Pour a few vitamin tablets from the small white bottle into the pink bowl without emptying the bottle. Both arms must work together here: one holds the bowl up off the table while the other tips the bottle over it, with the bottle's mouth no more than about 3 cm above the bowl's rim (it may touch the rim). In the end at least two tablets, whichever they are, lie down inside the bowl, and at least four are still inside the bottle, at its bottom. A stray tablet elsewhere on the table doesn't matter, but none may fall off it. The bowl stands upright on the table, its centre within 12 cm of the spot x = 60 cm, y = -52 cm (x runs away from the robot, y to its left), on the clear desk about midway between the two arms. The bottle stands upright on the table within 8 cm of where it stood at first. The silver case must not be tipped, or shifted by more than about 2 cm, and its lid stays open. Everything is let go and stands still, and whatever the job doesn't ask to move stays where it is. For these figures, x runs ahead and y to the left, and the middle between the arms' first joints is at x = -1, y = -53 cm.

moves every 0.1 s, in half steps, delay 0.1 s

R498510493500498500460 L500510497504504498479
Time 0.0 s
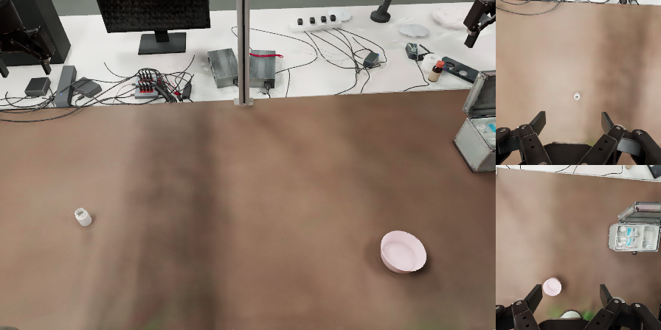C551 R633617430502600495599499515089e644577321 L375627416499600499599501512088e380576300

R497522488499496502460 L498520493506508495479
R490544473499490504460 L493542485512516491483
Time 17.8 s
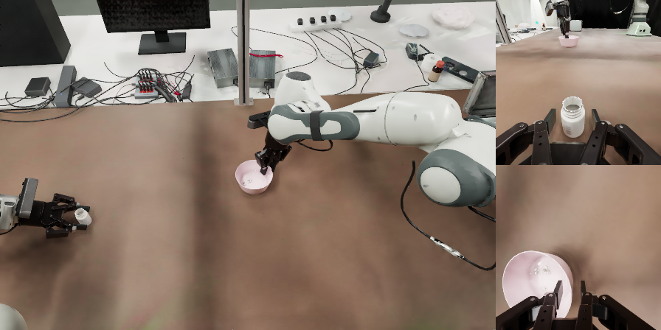C551 R513733432480597486579524557031e601628355 L378735388589543515517500401060e344602323

R510452503 L464464491
R514438505 L458448489
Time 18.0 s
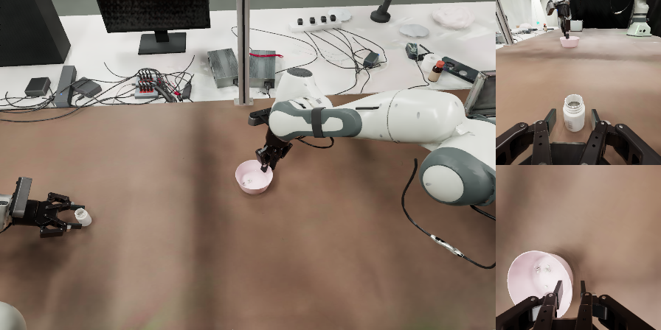C551 R514729432480597486579524557030e601626355 L374732388589543516517500401059e343600320

R516434505 L453438490
R515440503 L455436490
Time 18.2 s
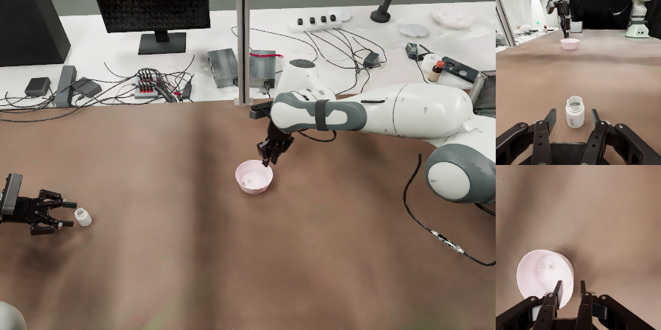C551 R515723433480597486579524557030e602623354 L370727387589543516517500401059e343598317

R513448502 L464440491e499476464
R509464502 L480458493e496484472
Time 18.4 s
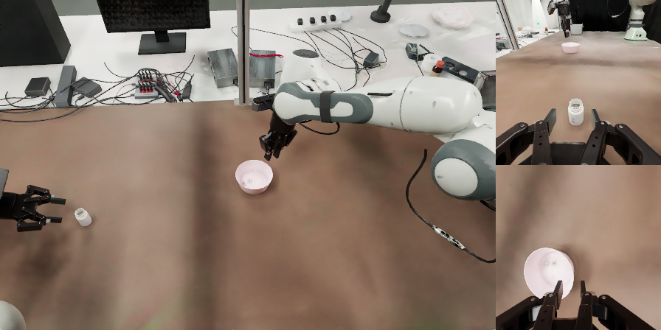C551 R517716434480597486579524557030e604620354 L365719386589543516517500401059e344594313

R507474500 L486468495
R504488498 L497486498
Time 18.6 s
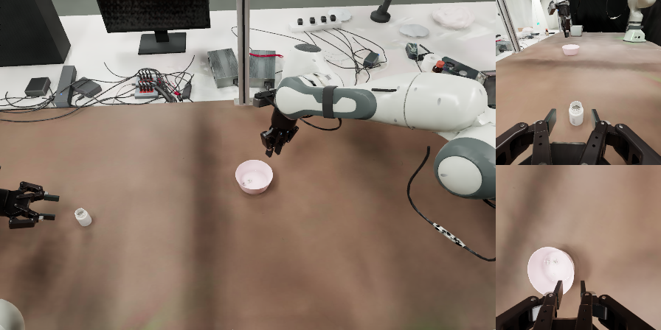C551 R517714434480597486579524557030e604619354 L363717386589543516517500401059e343593311

R502494497 L503494500
R501496496
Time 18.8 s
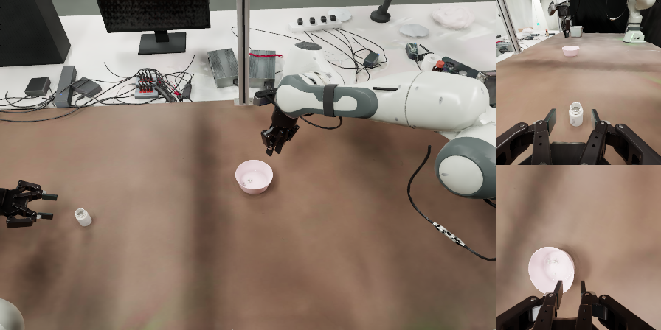C551 R518713434480597486579524557030e604619354 L363716386589543515517500401059e344593311

R501496498
R501496498
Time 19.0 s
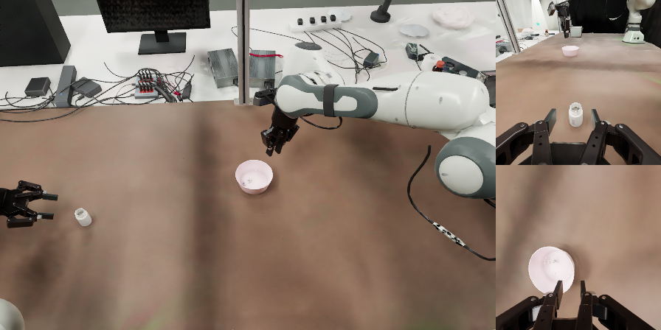C551 R518713434480597486579524557030e605618353 L363716386589543515517500401059e344592311

hold
hold
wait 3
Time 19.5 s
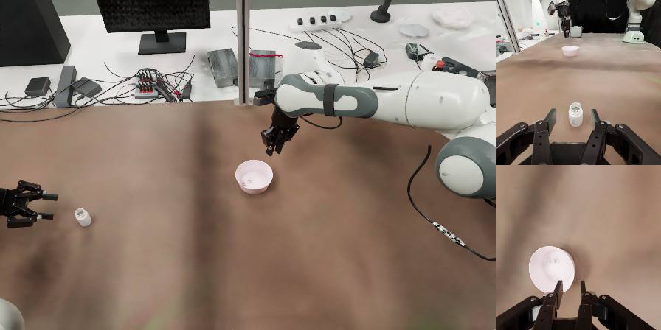C551 R518712434480597486579524557030e605618353 L363715386589543515517500401059e344592311

hold
hold
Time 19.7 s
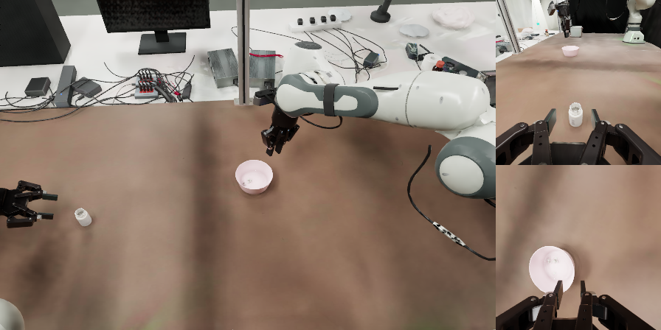C551 R518712434480597486579524557030e605618353 L363715386589543515517500401059e344592311

hold
hold
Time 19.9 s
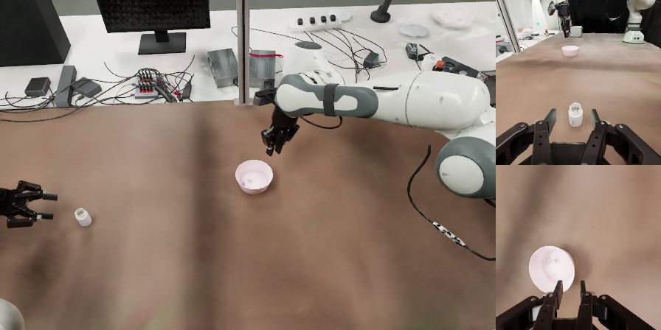C551 R518712434480597486579524557030e605618353 L363715386589543515517500401059e344592311

hold
hold
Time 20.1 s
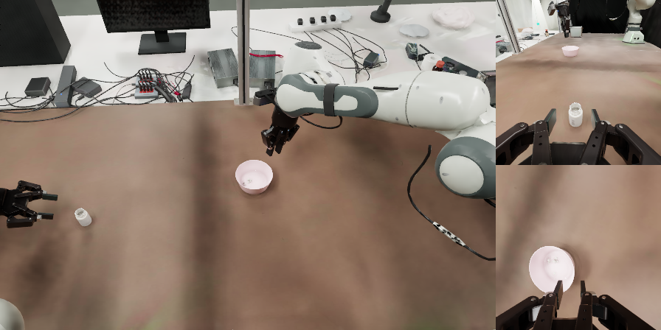C551 R518712434480597486579524557030e605618353 L363715386589543515517500401059e344592311

hold
hold
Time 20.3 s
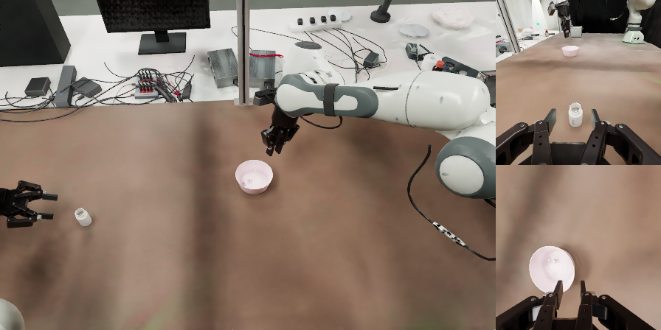C551 R518712434480597486579524557030e605618353 L363715386589543515517500401059e344592311

done
